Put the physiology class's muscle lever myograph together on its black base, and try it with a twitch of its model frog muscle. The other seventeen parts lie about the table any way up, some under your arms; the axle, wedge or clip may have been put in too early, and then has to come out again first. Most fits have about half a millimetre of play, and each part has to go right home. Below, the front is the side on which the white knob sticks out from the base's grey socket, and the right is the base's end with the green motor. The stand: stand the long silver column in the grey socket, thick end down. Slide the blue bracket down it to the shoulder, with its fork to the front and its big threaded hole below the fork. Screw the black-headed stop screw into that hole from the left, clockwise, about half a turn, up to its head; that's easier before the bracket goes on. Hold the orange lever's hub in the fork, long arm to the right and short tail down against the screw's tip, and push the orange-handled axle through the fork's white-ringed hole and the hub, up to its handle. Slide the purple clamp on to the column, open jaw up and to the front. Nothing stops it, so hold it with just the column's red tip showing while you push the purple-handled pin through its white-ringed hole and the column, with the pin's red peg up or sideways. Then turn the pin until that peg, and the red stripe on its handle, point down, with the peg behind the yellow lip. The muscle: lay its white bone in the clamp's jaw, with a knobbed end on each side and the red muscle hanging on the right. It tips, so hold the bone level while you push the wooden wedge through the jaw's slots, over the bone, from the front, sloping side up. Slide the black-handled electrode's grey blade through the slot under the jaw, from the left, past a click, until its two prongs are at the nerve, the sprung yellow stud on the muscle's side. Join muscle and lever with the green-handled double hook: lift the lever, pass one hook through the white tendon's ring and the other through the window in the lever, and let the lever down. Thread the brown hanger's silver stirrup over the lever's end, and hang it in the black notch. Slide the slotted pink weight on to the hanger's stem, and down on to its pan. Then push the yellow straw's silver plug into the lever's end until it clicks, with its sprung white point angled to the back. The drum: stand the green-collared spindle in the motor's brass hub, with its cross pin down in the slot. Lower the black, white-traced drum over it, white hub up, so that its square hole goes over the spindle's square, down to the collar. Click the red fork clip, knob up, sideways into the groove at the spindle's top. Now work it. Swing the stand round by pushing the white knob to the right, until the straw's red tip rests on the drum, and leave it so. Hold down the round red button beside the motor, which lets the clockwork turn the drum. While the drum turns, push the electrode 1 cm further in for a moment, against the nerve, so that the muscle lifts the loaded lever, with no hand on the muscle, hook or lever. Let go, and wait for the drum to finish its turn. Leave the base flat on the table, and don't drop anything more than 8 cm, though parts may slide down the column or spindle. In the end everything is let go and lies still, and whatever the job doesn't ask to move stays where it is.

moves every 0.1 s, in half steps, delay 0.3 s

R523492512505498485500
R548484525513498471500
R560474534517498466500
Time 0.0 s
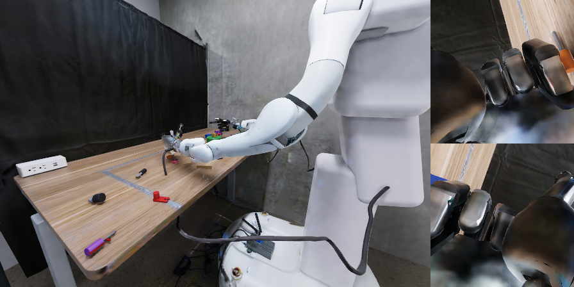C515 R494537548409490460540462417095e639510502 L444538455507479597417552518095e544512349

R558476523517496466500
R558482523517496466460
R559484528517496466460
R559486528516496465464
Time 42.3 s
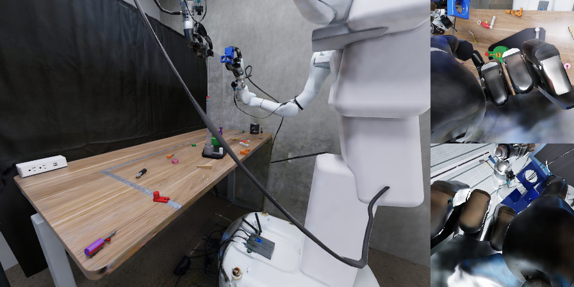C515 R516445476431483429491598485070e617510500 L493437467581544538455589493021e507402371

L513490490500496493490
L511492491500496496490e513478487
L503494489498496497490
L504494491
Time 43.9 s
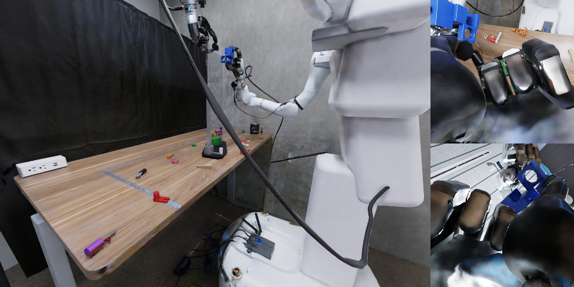C515 R516445476431483429491598485070e617510500 L498434463583536542464593491021e511394364

L515532479
L518532480502500496490e500508461
L512518488e509492476
L502520487
L507520489501500502490
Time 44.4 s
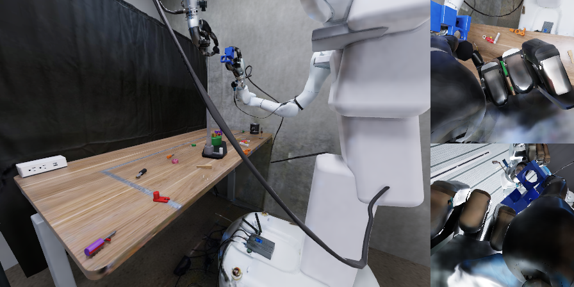C515 R516445476431483429491598485070e617510500 L501439460584534542466594492021e510397360

L510522489
L508512493e512488486
L508506502e517476497
L503506505
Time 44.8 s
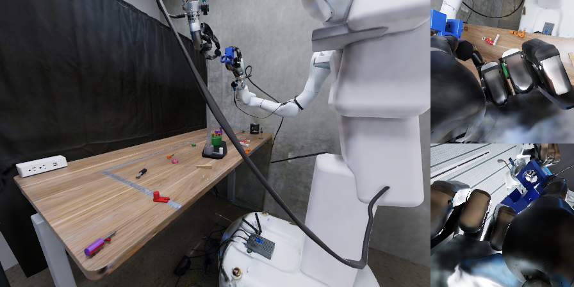C515 R516445476431483429491598485070e617510500 L501443457584534543465594493021e511396356

L502508508
L506506510502498499490
L510506513e516478507
L507504508e520470507
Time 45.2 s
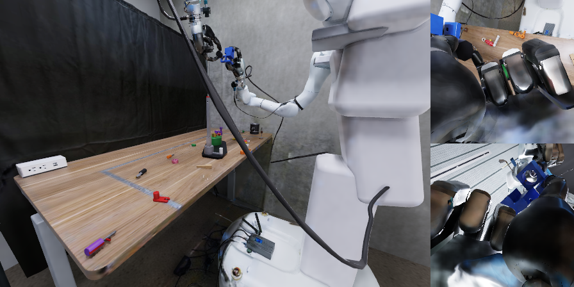C515 R516445476431483429491598485070e617510500 L503444458584534543466594493021e513394355

L495504499
L492504495
hold
hold
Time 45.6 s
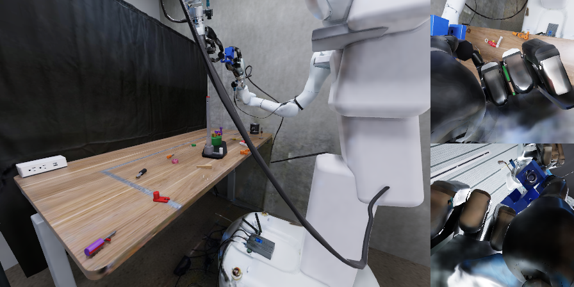C515 R516445476431483429491598485070e617510500 L504444460584533543466594494021e515391356

hold
L499498503
hold
hold
Le509488507
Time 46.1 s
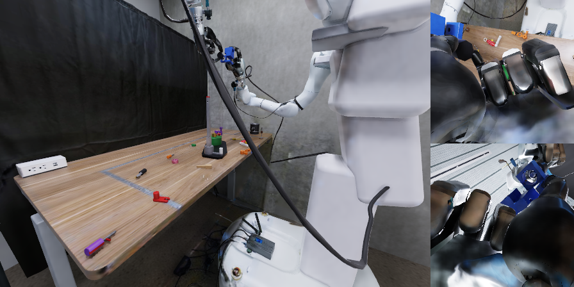C515 R516445476431483429491598485070e617510500 L504444460584533544466594493021e515391356

Le509488507
hold
hold
hold
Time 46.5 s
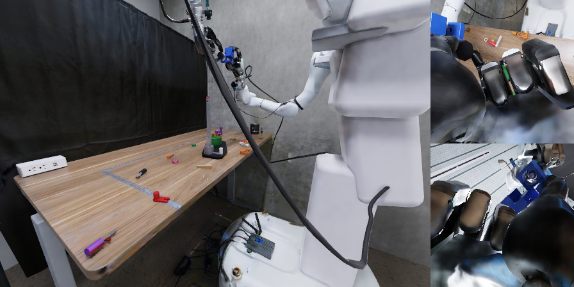C515 R516445476431483429491598485070e617510500 L504444460584533543466594494021e515390356

hold
L502500503
L504500507
L505500509
L505502509e514480515
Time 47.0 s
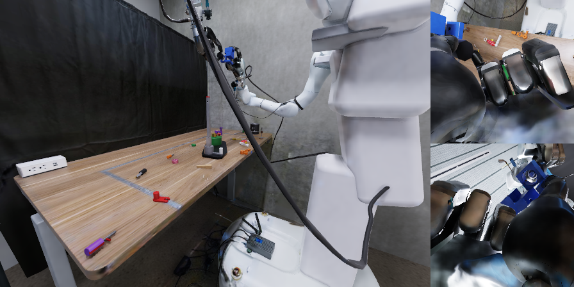C515 R516445476431483429491598485070e617510500 L504444460584533544466594493021e516389356

L505502509e516478516
L501504506
L502502503
L504500502
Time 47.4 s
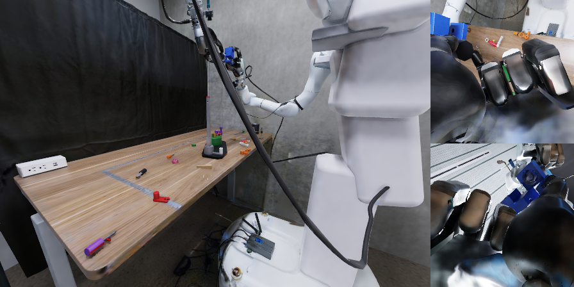C515 R516445476431483430491598485070e617510500 L505444462584533544466594494021e517388358

L504500502
L504500502
L504500502
L504500502
L504500502
L504500502
L504496502
L504494502
L503498501
L502502499e510488505
L501504497e512486504
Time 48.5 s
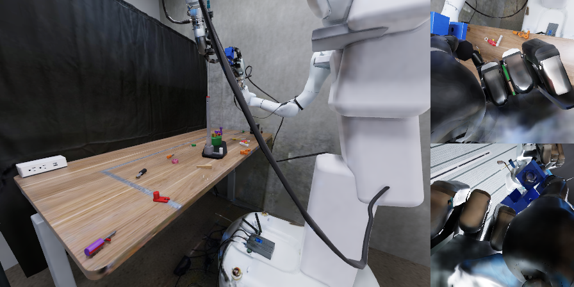C515 R516445476431483430491598485070e617510500 L505444462583533544466594493021e518386358

L502508496
L503504498
L503496501
L507496503
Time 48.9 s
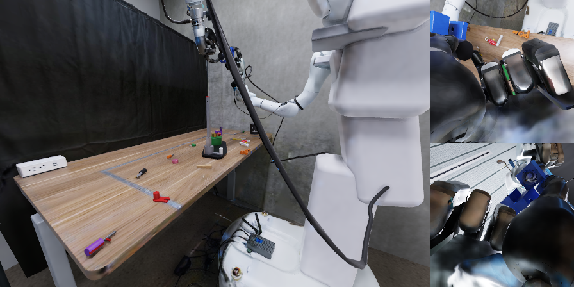C515 R516445475431483429491598485070e617510500 L505445462583533544466594493021e520385359

L511498503
L508498505e511488510
L502498508e509488515
L497500507
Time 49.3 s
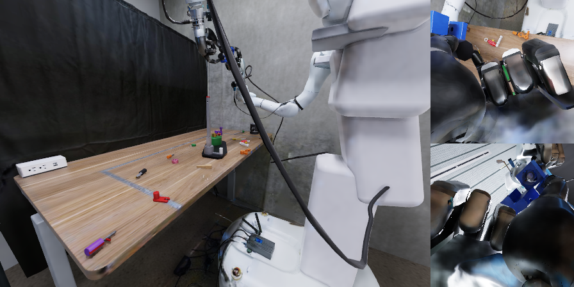C515 R516445475431483429491598485070e617510500 L506445462584533544466594493021e520384359

L494500506
L498500504
L503500501
hold
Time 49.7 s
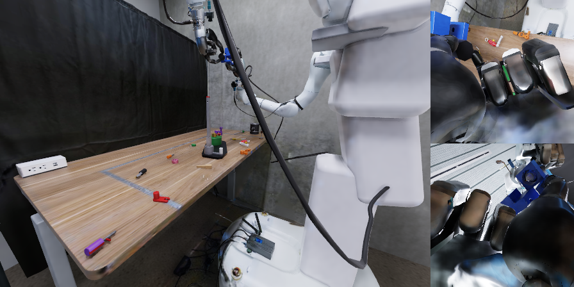C515 R516445476431483430491598485070e617510500 L506445463584533543466594493021e521383360

hold
L504498502
L504498502
L500500500
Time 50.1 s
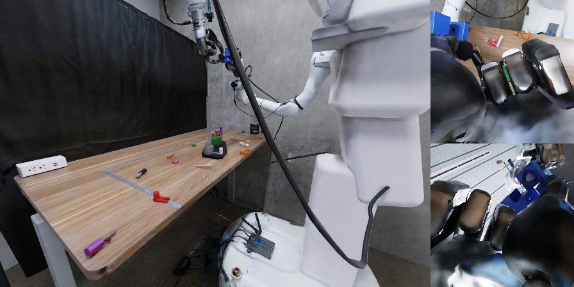C515 R516445476431483430491598485070e618510500 L506445463584533544466594493021e521383360

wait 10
L501500502
hold
hold
hold
hold
hold
hold
hold
hold
hold
L500500500
hold
hold
R498498501493498488490
R497498502486494476490
R497498502484494473490
R496498500485494472490
R496500500485494472490
R497500499484494473490
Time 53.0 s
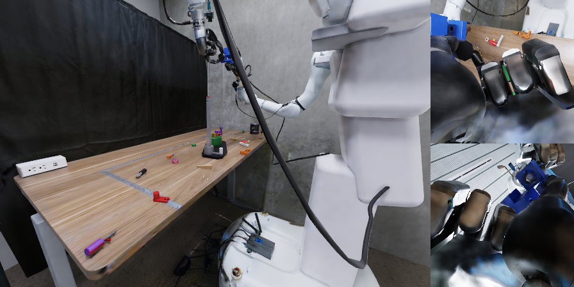C515 R515444476431487428508597476070e622511499 L506445463584533544466594493021e521383360

R496500500482494471490
R496500500484494470490
R496500500485494472490
R497500499484494473490 L503500501
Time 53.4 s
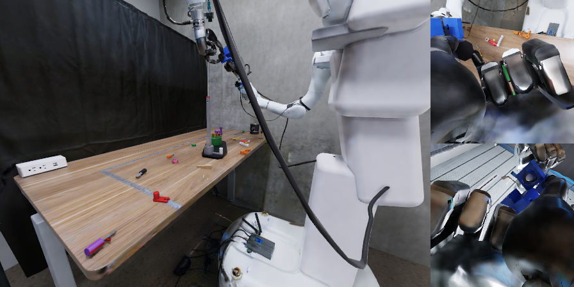C515 R515444477433492427525591466070e629512500 L506445463584533544466594493021e521383360

R496500500484494473490
R496500500485494472490
R497500499485494472490
R498500501485494472490 L503498501
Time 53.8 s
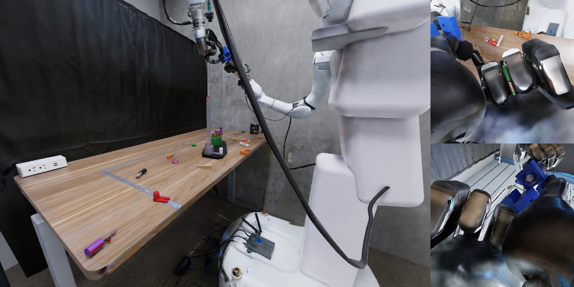C515 R514444477435497424544579458070e637511501 L506445463584533544466594493021e521383360

R498500501484494473490
R497498502484494473490
R496500500485494472490e523484519
R496500500485494472490e520482521 L500498500
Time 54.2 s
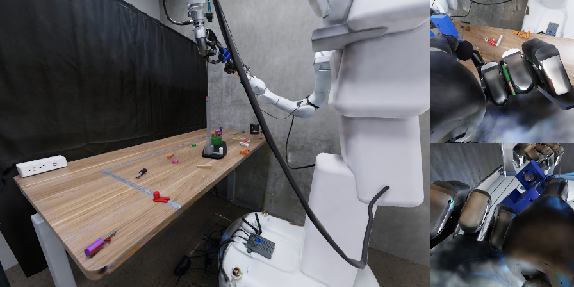C515 R512444478438501421563561452070e643509504 L506445463583534544466594493021e521383360

R497500499485494472490 L499498498
R498500501485494472490
R498500501485494472490 L501498497
R497500502485494472490
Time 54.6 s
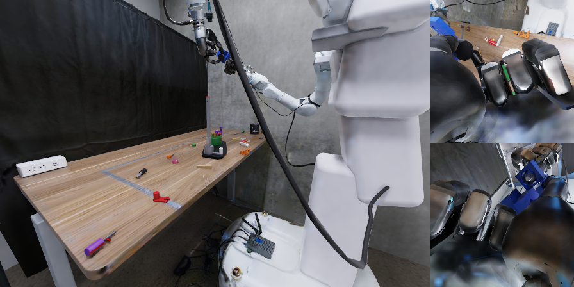C515 R511444478442503419574544449070e646507506 L505445463583534544466594493021e521383360

R497502502485494472490
R497500502485494472490
R497500502485494472490
R497500502485494472490
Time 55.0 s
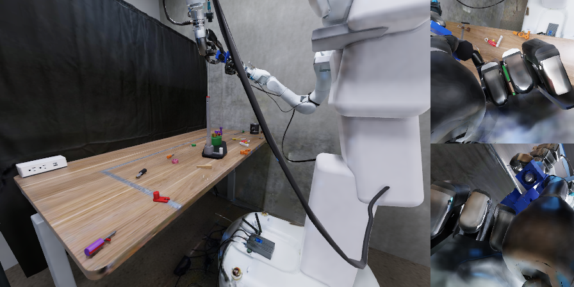C515 R511444478447505415583521449070e646504510 L506445463584533543466594493021e521383360

R497502502485494472490
R498502504485494472490
R498502504485494472490 L498498501
R498502504485494472490
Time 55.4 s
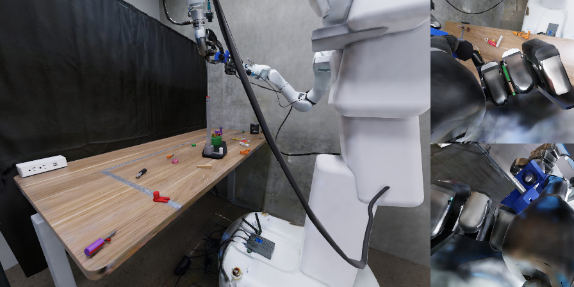C515 R510445478452505413587498452070e643500514 L506445463584533544466594493021e521383360

R497504502482494471490 L499498503
R497504502482496471490
R497504502484494470490
R497504502485494472490 L501500502
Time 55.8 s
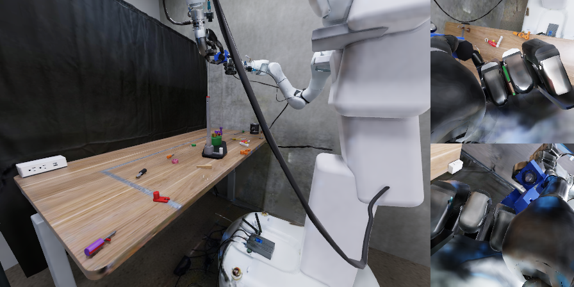C515 R509446478457504410587475457070e635496518 L506445463584533543466594493021e521383360

R498504501484494473490 L499500503
R498504501482494471490e475452532 L502500503
R500504500484492470490e483444538
R500506500484492470490
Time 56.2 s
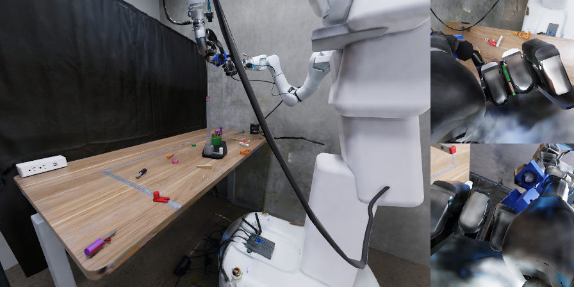C515 R508447479461502408581454464070e627491522 L506445463584533544466594493021e521383360

R499506498482492471490
R499506498482492471490e483450526
R501506497484494470490e499436533
R501506497484494470490
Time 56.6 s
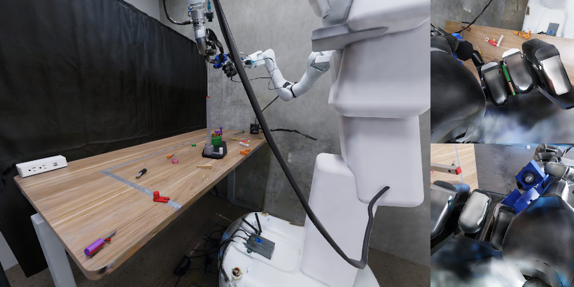C515 R508448479465498406571434475070e621482527 L506445463584533544466594493021e521383360

R500506496482492471490 L499502498
R500506496482492471490e501432525
R501506497484492470490e507426526
R502506496484492470490 L501500497
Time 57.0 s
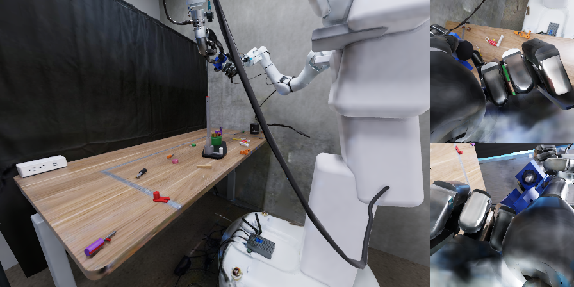C515 R508449478468494405557419486070e619471532 L506445463584533544466594493021e521383360

R502508496482494471490
R502508496482494471490
R502506496484492470490e487436510 L499502498
R502506496485492472490e490424511 L498502497
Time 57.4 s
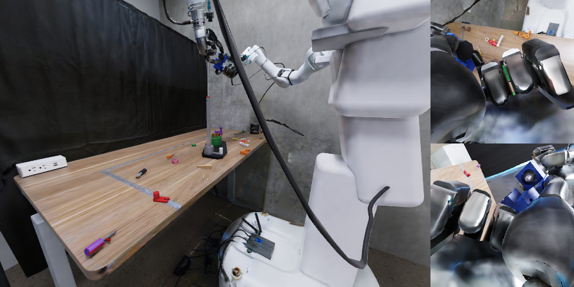C515 R508450478471489405540408499070e618459536 L506445463584533544466594493021e521383360

R502506496484492470490
R502506496484494470490
R505506497484494470490
R505504497484494470490
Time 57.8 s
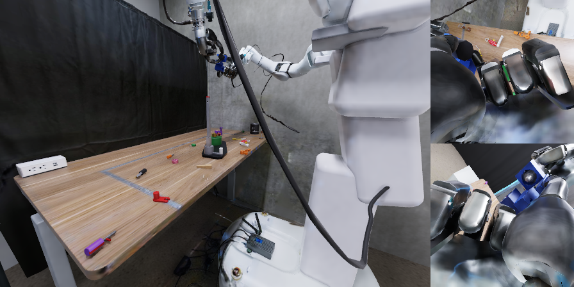C515 R508451477473483405520403512070e615446537 L506445463584533544466594493021e521383360

R503504498491496482490
R503502501499498494490
hold
hold
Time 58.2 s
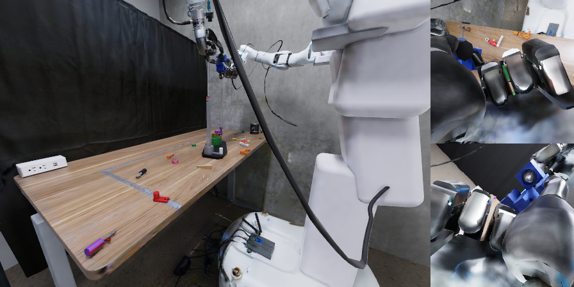C515 R509452477473478406503402522070e612433537 L506445463584533544466594493021e521383360

L500500500
L501500502
hold
L502500503
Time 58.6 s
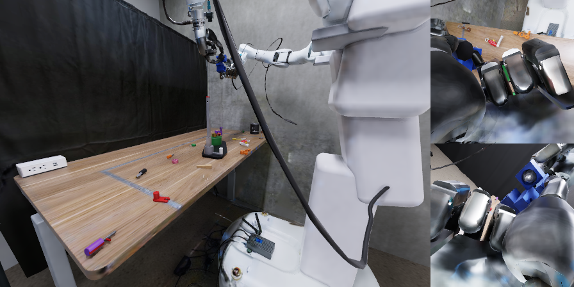C515 R509452477473478406502402522070e612431537 L506445463584533544466594493021e521383360

hold
R499498498 L502500503
hold
L502500503
L502500503
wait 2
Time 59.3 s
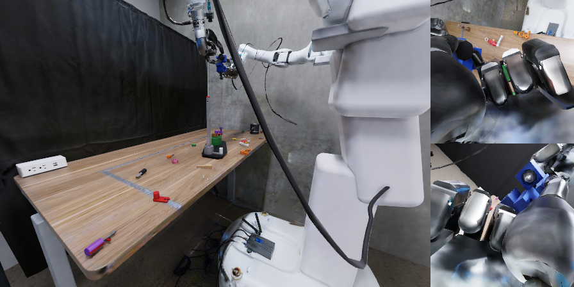C515 R509452477473479406502402521070e612431537 L506445463584533544466594493021e521383358

R502498499
L501498502
L501498502508504514490
R502498499 L503498501515506528490
R502498499 L504496500519508535490
R503498498 L504496500519510535490
L504498500519510535490
R503500498 L504498500519508535490
R502500499 L503500498519508535490
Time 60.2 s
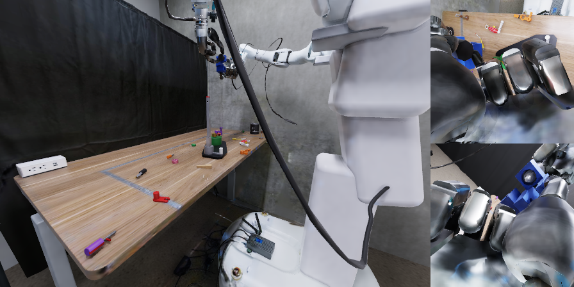C515 R509452477473479406503402521070e612431537 L506445464577545544447585506021e523383349

L503500498519510535490
R503502501 L502500499519510535490
L502500499519508535490
L502502499519508535490e496544451
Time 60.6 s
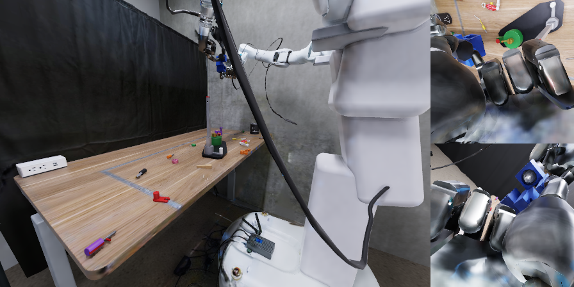C515 R509451477473478406502402522070e612431537 L506445464566558547427565521021e525388337

L502502499517508536490e494550455
R500502500 L503500501518508534490
L503500501519508535490
R499502498 L502500499519508535490
